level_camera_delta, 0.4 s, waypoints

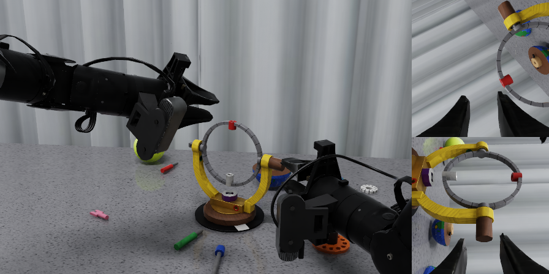R 125 283 666, -39 0 92, -1 -100 0, 27. L 1 191 704, 85 25 47, -40 88 25, 24. Camera 391, 0 32 95, 100 0 0

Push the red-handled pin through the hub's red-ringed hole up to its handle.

R500499498501499501501 L432486511477461475501
